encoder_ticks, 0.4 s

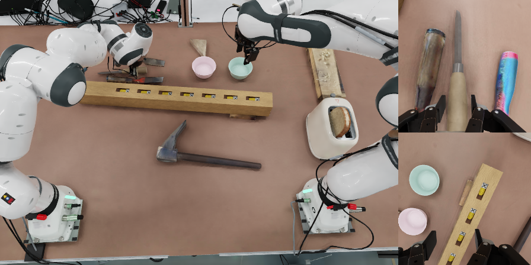R joints 17 2 16 -113 0 115 106, 475 -214 311, 0 0 -100, -95 -31 0, 62. L joints -37 48 11 -91 23 136 -140, 656 287 23, 20 37 -91, 97 3 23, 43. Camera -200 -24 1073, 43 -2 -90, -3 -100 1
2244,2076,2228,768,2046,3360,3249,62,1626,2592,2176,1013,2315,3594,457,43

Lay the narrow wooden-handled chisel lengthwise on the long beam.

2244,2076,2228,768,2046,3360,3249,62,1728,2731,2086,1320,2195,3293,658,43
